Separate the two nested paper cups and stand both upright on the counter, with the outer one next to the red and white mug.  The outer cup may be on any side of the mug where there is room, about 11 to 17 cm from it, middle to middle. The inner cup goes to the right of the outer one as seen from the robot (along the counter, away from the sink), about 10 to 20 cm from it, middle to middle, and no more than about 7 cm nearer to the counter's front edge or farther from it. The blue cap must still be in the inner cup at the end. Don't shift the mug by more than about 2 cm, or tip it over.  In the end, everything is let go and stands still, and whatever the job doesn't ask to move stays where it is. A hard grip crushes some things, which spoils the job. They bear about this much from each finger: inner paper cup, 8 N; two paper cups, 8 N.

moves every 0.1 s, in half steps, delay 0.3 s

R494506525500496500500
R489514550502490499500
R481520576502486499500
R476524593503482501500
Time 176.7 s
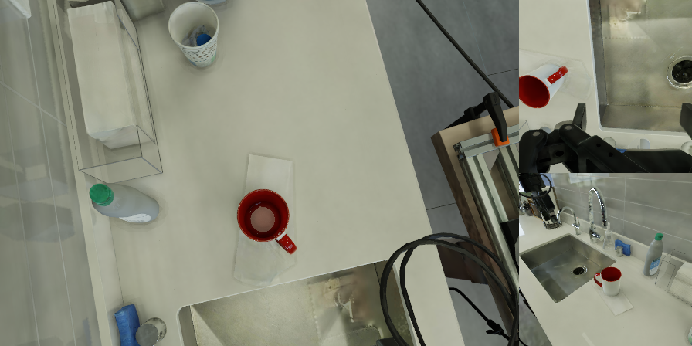C580 R539649212487598518515520403084e658571249

R475524599504480502500
R477522599504480502500
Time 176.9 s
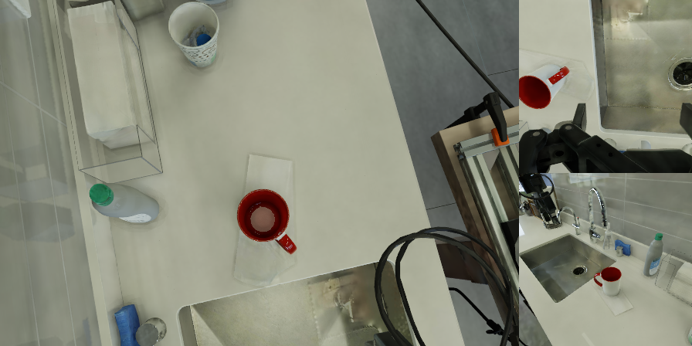C580 R539650215487598518517520403084e658571250

R479520598504478502500
R479520598504478502500
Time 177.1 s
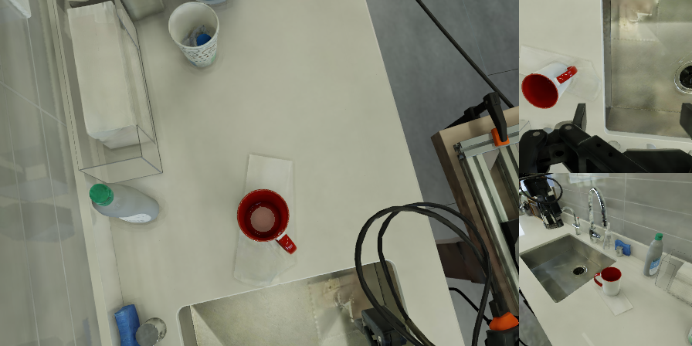C580 R536653223487598517522520404084e658571251

R486512575504482502500
R485512573504482502500
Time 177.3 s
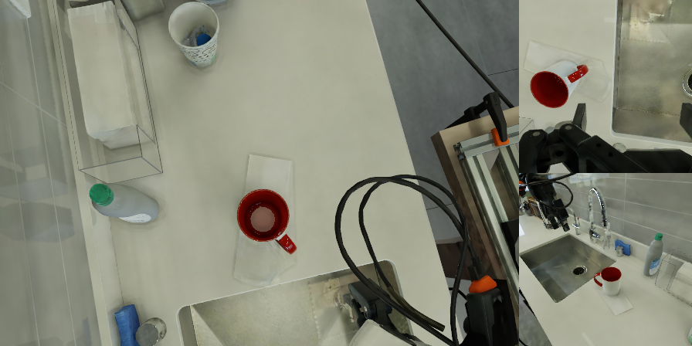C580 R534654229487598518525520405084e657571251

R480514577504480502500
R474516587504480502500
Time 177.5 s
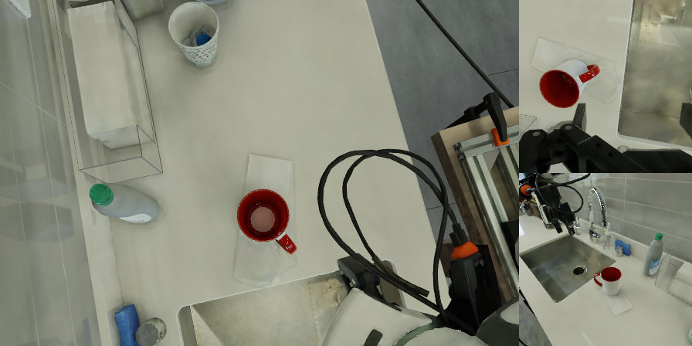C580 R532657237486598517530521407084e657571252

R479514572504484502500
R476516574504484502500
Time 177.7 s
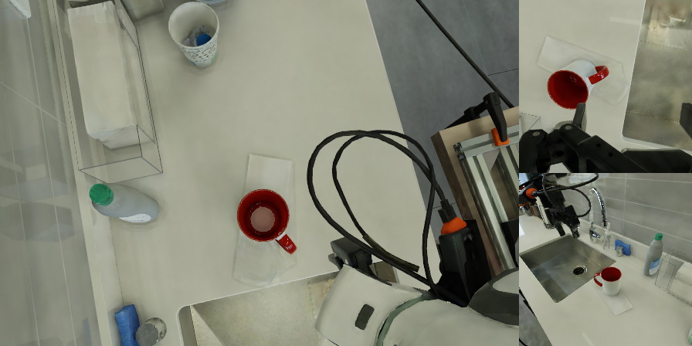C580 R531657240486597518533521408084e657571252

R471518577504482502500
R467520587504478502500
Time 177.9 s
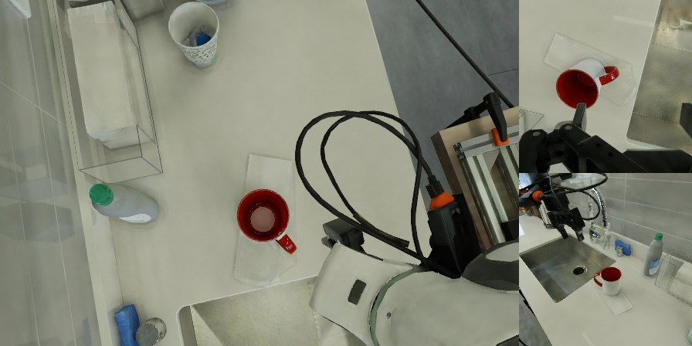C580 R530658246485597517536522409084e657571253

R472518572503482501500
R470516576504482500460
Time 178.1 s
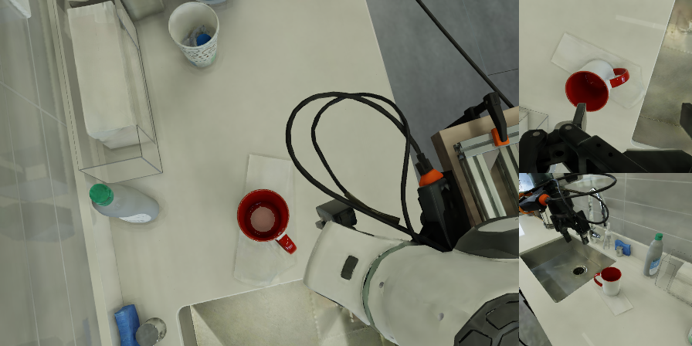C580 R528659252484597517539522411084e656571254

R465516576504482500460
R459514585506480501460
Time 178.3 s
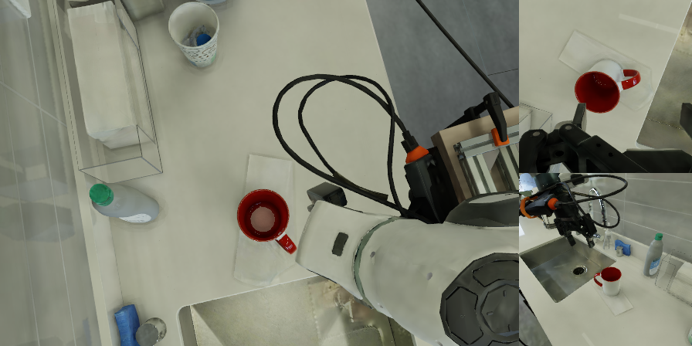C580 R526661257483597517543522413084e654571254

R463510573506484501462
R460508575506484501471
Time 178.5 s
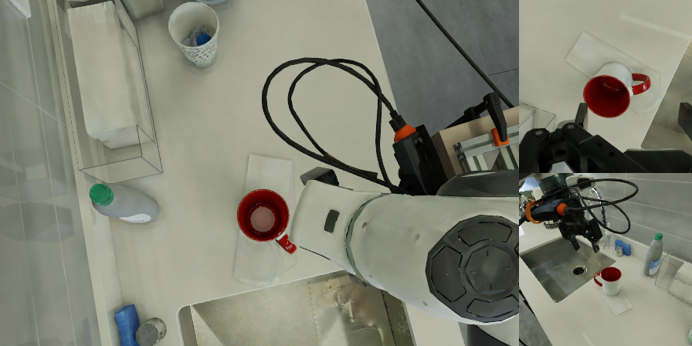C580 R525662262483597516546522414077e653571255

R455508578506482501480
R451510587506480501490
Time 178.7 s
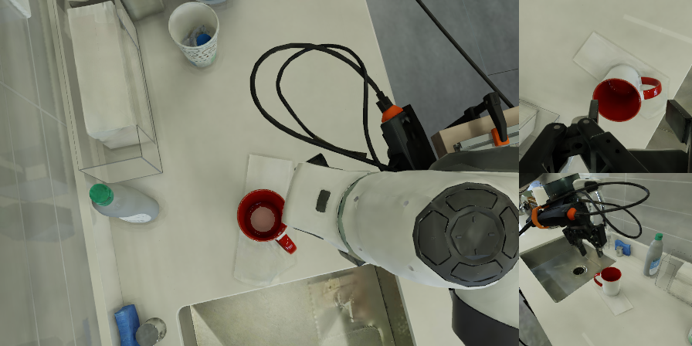C580 R523664268483597516550523416058e651571255

R457508574504484500500
R454508574504484500500
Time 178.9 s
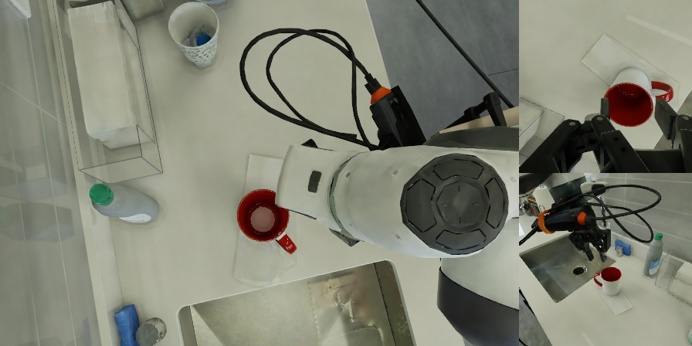C580 R520665274482597517553524419035e648571256

R450508574502482499500
R445508582500480500500
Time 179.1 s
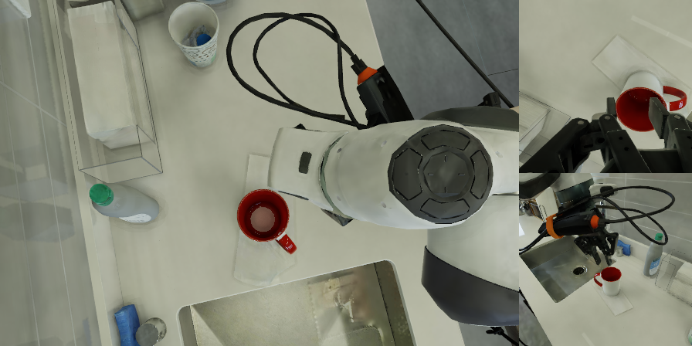C580 R518666279481597517556525421033e646571256

R453506568501484502500
R451508573503484501500
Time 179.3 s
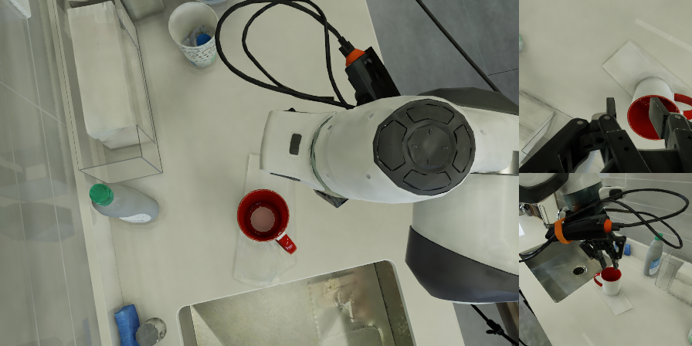C580 R516667285481597517560525424034e642571256

R449508572503484501500
R443510583503482501500
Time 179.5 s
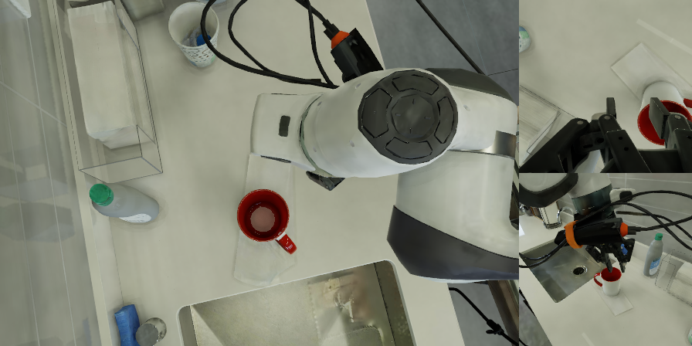C580 R513668290481597517562525426034e639571256

R451506569503486501500
R450508574503484501500
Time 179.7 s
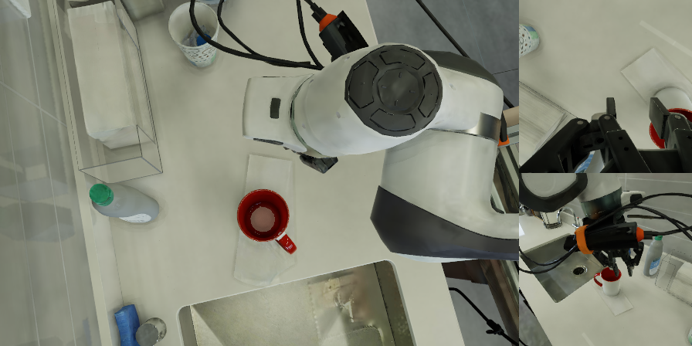C580 R511668295480597517565526428034e635572257

R446508576503482501500
R443508586503480501500
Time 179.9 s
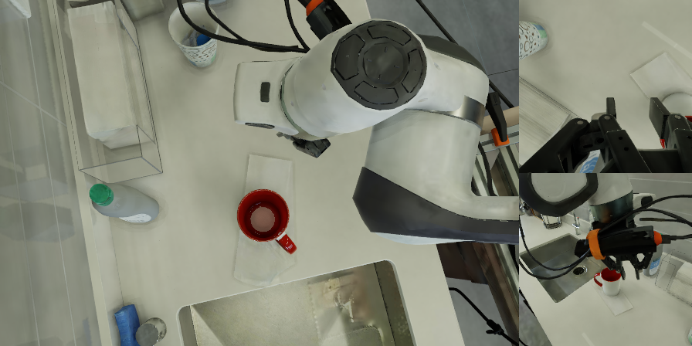C580 R508669300480597516567526431034e631573257

R449506572503484501500
R448510575503484501500
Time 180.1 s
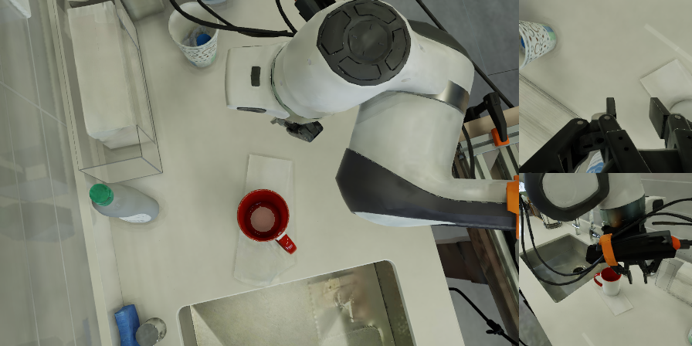C580 R505670306480597516571526434034e626574258

R445512577503484501500
R443514586503482501500
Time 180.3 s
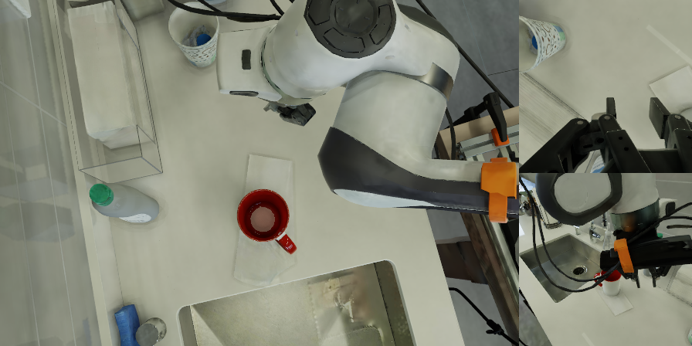C580 R502671312479597516573526437034e622575258

R453510572503486501500
R451516573503486501500
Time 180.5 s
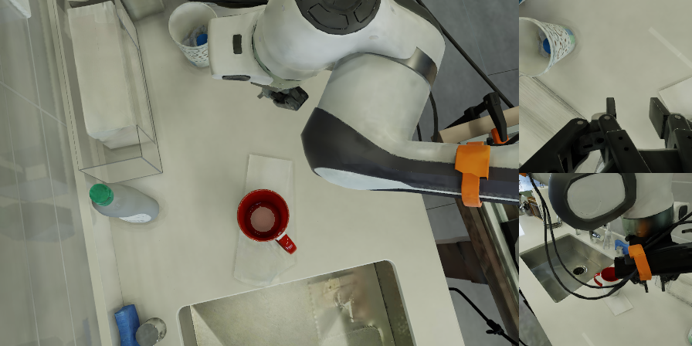C580 R500672315479597515575526439034e619577259

R453518568503486501500
R453518565501486502500
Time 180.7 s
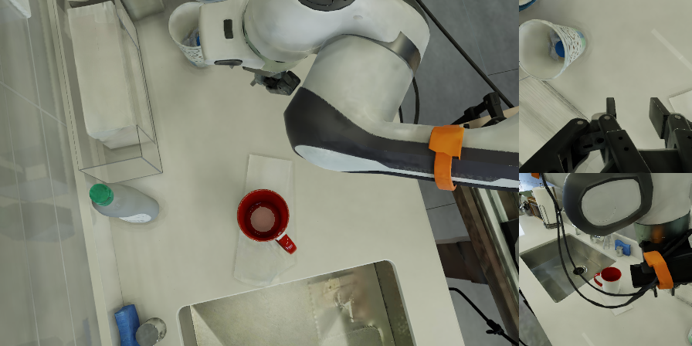C580 R497673321478596515577526442034e614579260

R462514548501490502500
R466514540498492501500
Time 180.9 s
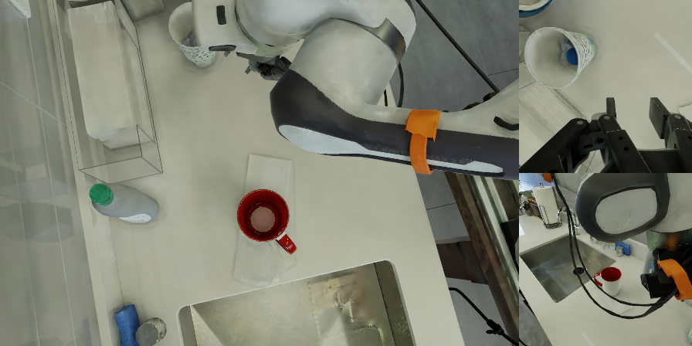C580 R495675326478596516579527445034e610581261

R469512534498494501500
R471510530
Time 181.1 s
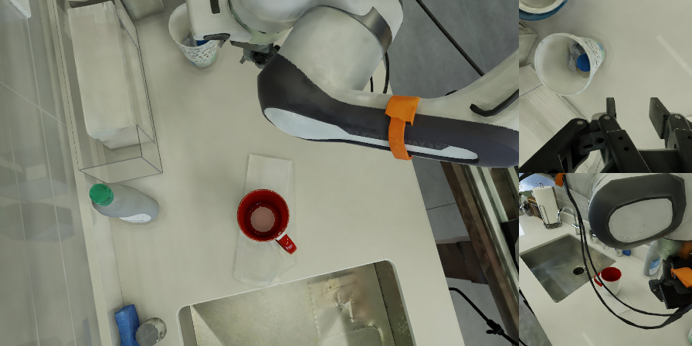C580 R493677331478596516580527447034e607583263

R475508528
R479506523
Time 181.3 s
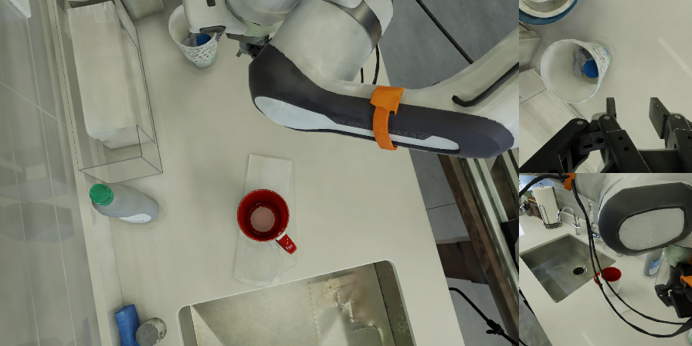C580 R491678334478596516581527448034e604585264

R480506517
R482506516
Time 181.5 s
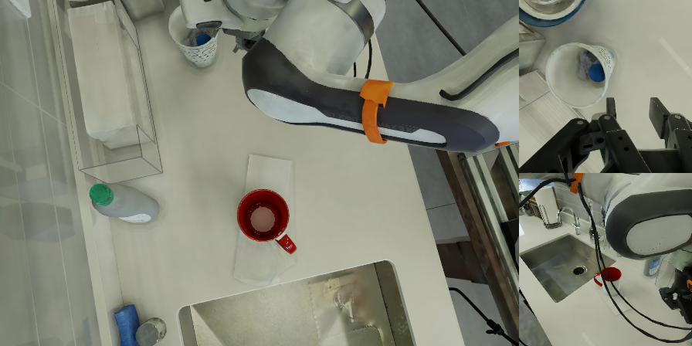C580 R490679336478596516581528448034e602586265

R482506513
R483506515
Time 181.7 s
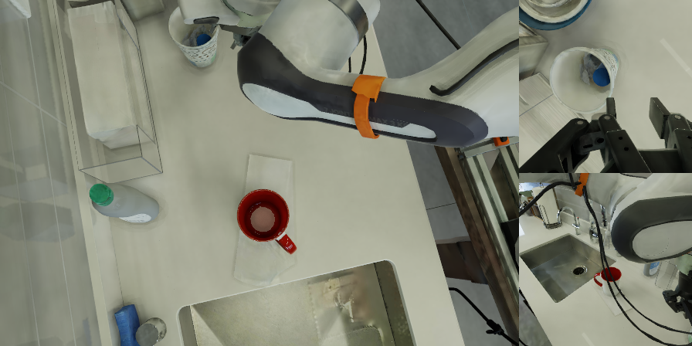C580 R489680338477596516581528448034e601587265

R488502510
R490498506
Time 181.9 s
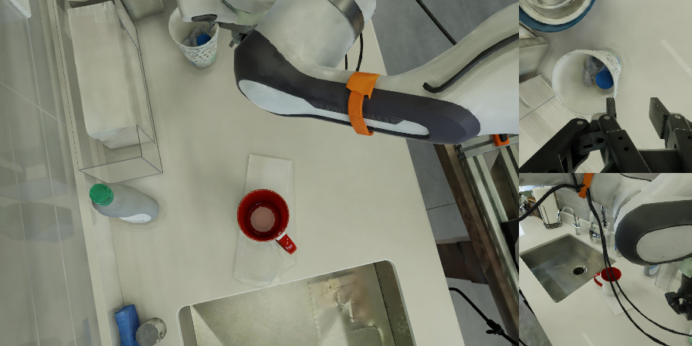C580 R488681339477596516581528449034e600588266

R491496501
R492494498
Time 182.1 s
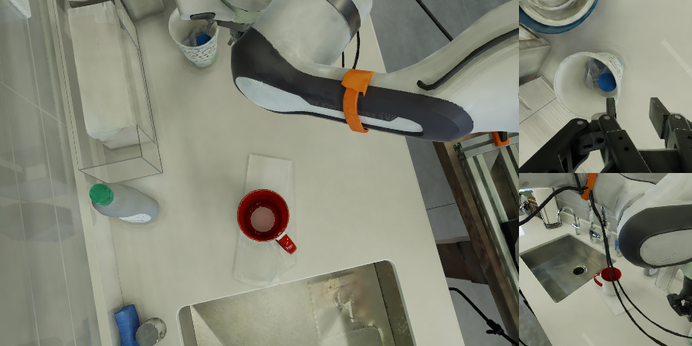C580 R488682340477596516581528449034e599589267

R492494498
R493494500
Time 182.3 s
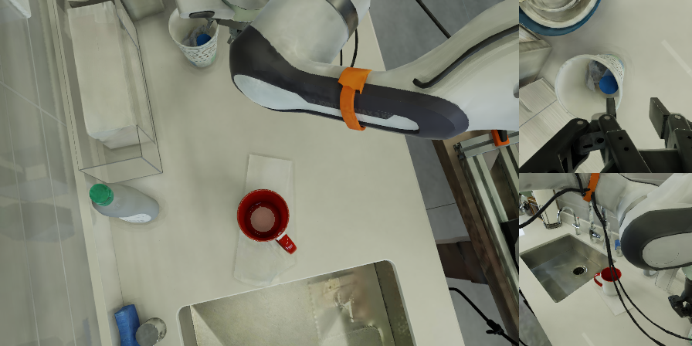C580 R488682341478596517581528449034e599590267

R496496500
hold
